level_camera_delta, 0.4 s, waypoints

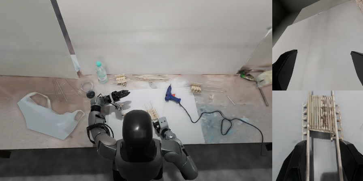R 155 1042 327, -35 57 74, 92 7 38, 40. L -34 895 469, 93 -22 29, 11 93 35, 75. Camera 1069, 2 88 47, 100 -2 0

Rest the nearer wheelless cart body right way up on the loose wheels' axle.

R491457512487489524489 L500500500500500500501
